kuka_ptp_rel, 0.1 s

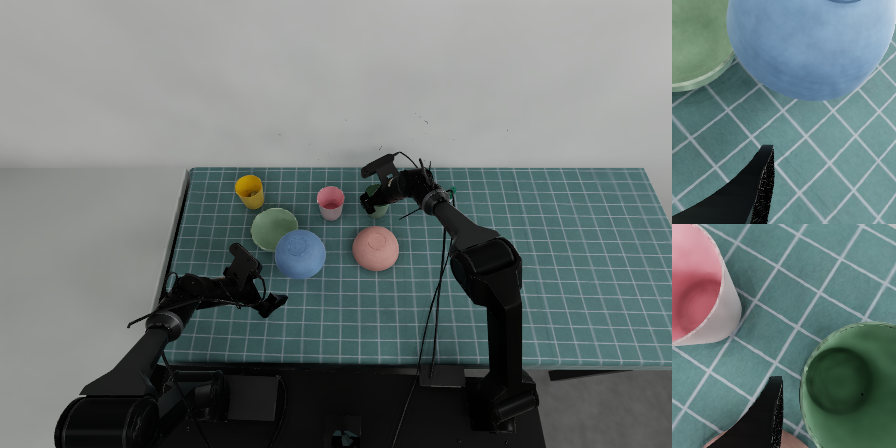R joints 21 129 -101 11 38 -20, 507 -80 85, 38 26 -89, 55 -83 -1, 99. L joints 2 68 -25 -55 40 79, 224 192 121, 33 -53 -78, -65 -73 22, 100. Camera -36 16 947, 46 2 -89, 3 -100 -1

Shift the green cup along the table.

R: PTP_REL {A1 0.05, A2 -0.07, A3 0.17, A4 -0.14, A5 -0.34, A6 0.12}
R: GRIP(73.1)
L: GRIP(99.8)
